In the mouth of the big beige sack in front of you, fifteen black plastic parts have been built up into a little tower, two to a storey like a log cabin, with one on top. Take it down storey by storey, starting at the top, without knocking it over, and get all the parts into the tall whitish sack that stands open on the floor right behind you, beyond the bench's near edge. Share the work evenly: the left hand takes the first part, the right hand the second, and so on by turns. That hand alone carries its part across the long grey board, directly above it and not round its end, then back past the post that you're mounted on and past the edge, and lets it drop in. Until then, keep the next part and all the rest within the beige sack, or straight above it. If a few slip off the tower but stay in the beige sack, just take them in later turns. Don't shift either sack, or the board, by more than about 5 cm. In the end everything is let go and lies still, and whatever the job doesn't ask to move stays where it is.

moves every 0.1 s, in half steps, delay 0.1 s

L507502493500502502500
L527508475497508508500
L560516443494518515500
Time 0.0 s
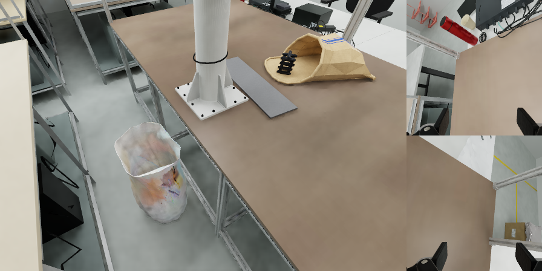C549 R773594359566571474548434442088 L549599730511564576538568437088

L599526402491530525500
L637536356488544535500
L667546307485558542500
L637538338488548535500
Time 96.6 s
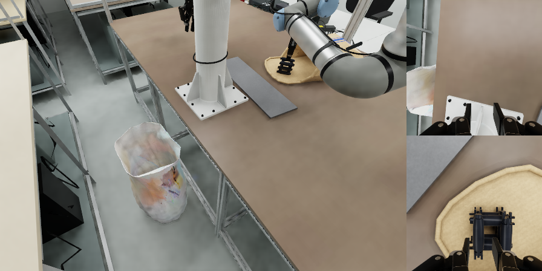C549 R607639497500600500540500592033 L481606508480597485577525559033

R499542496
R499542496
R499534496
R499526496
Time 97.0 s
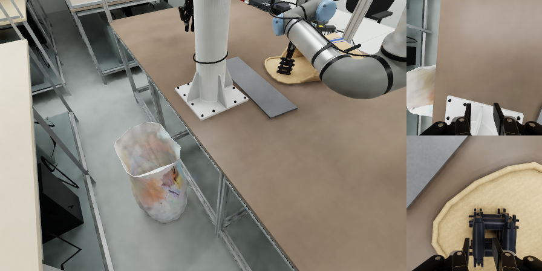C549 R607643497500600500540500592033 L481606508480597485577525559033

R499518496500500500495
R499512496500500500495
R499508496500500500467
R499506496500500500467
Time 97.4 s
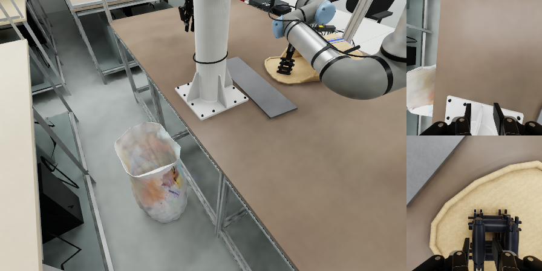C549 R607645497500600500540500592032 L481606508480597485577525559033

R499504496500500500470
R498504498500500500472
R498494498500500500481
R500486500500500500489
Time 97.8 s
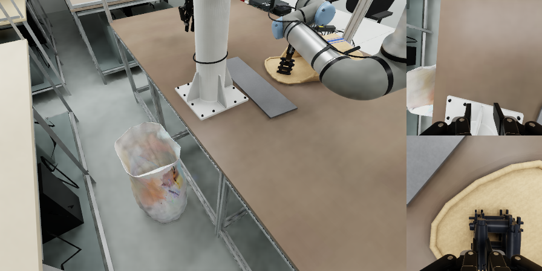C549 R607646497500600500540500592011 L481606508480597485577525559033

R500474498498500500489
R500462500500500500489
R500454502
R501446504
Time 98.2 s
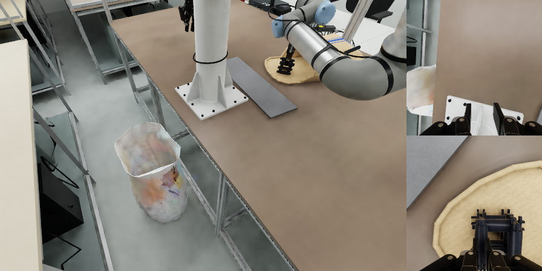C549 R607644496500600499540501592011 L481606508480597485577525559033

R501444506
R501442506
R501452504
R501462504
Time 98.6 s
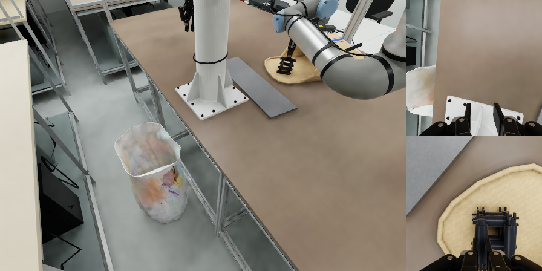C549 R607638496500600500540500592011 L481606508480597485577525559033

R501474504
R503482504
R503488506
R503490506
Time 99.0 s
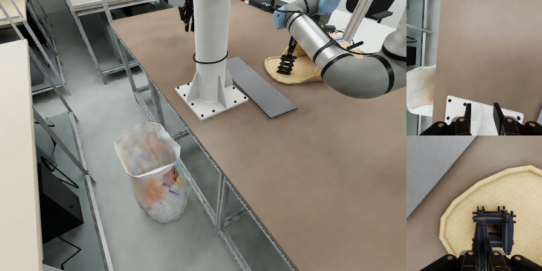C549 R607636496500600500540500592012 L481606508480597485577525559033

R501492506
R501494504
hold
hold
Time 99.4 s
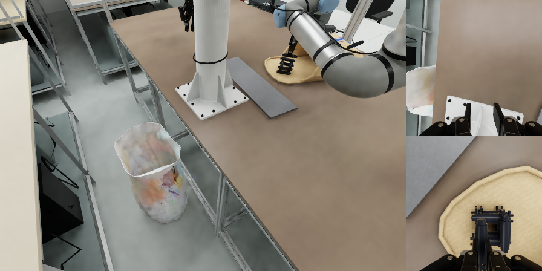C549 R607635496500600500540500592012 L481606508480597485577525559033

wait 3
R489506489498496500490
R458518465498486500490
R415532423496468500490
R363546372496448500490
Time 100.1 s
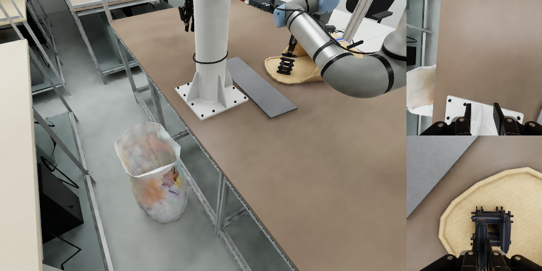C549 R606635496500600500538500592012 L481606508480597485577525559033

R317548322494428501490
R346538346496440501490
R326524311496426501490
R314502279498414504490
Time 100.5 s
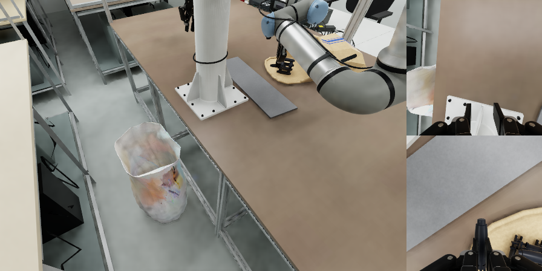C549 R588640479500600498515502599012 L481606508480597485577525559033

R351496318498428504490
R341472287500416504490
R345444269501406506490
R380448314501424506490
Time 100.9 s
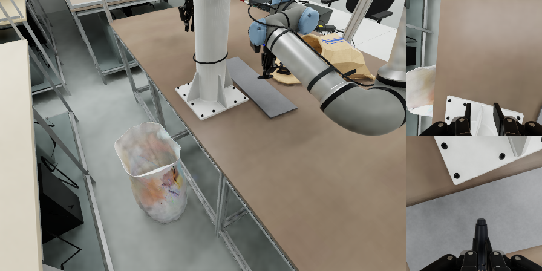C549 R568640455499600497482503598012 L481606508480597485577525559033

R384420298503414506490
R400396300505408509490
R412374298507402511490
R429360312509400511490
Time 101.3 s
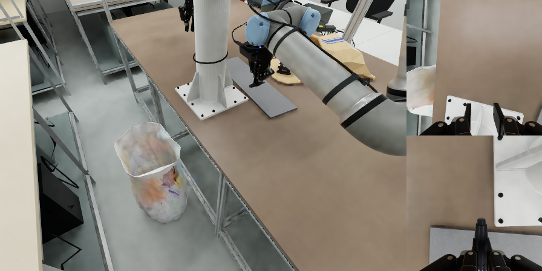C549 R552631431497600498449500586012 L481606508480597485577525559033

R452360339511408511490
R469374375511424509490
R485402413507444507490
R493434447505464505490
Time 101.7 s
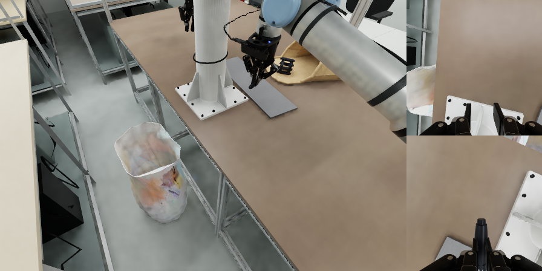C549 R545615410493600500420494560012 L481606508480597485577525559033

R498462471502478502490
R500482484502488502490
R499492492500494500490
R501496494
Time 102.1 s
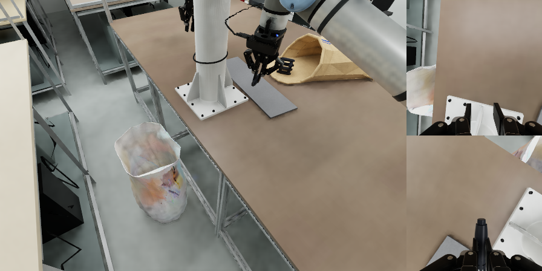C549 R545609406491600501414492550012 L481606508480597485577525559033

R498498498
hold
hold
hold
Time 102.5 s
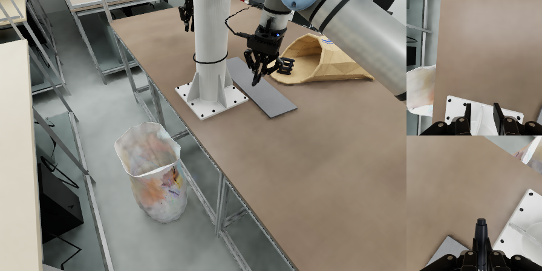C549 R545608405491600501413492549012 L481606508480597485577525559033

R492506503
R471524506502500502490
R438550512501498504490
R397580519501496506490
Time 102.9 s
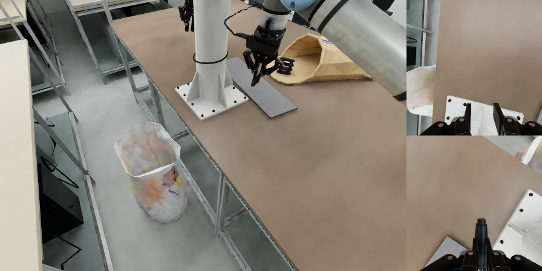C549 R543609405491600501413492549012 L481606508480597485577525559033

R352608524503492506490
R309630529503490508490
R269644530503488510490
R310612523503492508490
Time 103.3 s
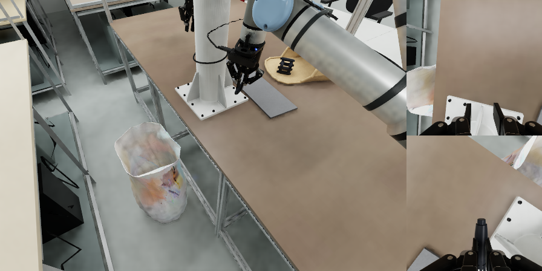C549 R528621408489599501412489547012 L481606508480597485577525559033

R284614521503490508490
R260612518503490508490
R305588514503492508490
R273588512503492508490
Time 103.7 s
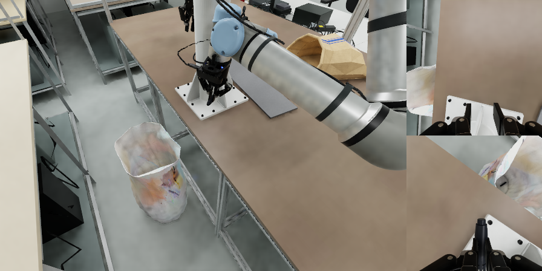C549 R502635411485599502411486543012 L481606508480597485577525559033

R249584507503490510490
R298564505503492508490
R274560500503492508490
R263552495503492510490
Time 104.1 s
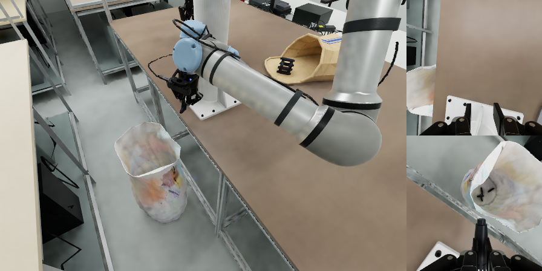C549 R475645412481598503410482539012 L481606508480597485577525559033

R249544491503492510490
R302530491501494508490
R310522490501494508490
R328514489501494506490
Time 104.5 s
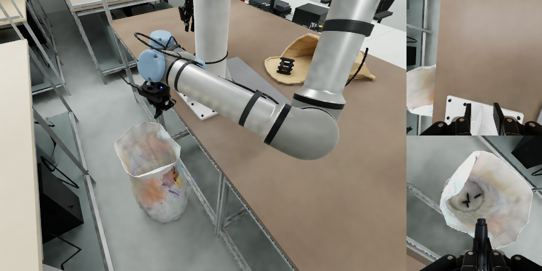C549 R448651411478597503409478536012 L481606508480597485577525559033

R346508489501494506490
R378504491501496506490
R418502494
R450500496
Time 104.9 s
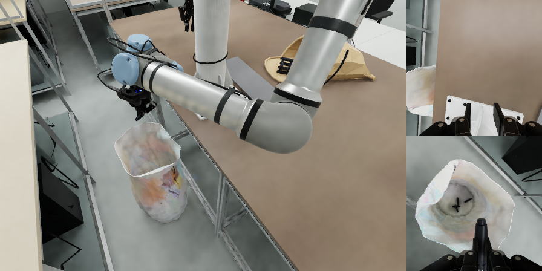C549 R429652410475597503409476534012 L481606508480597485577525559033

R474500499
R486500500
R494500501
hold
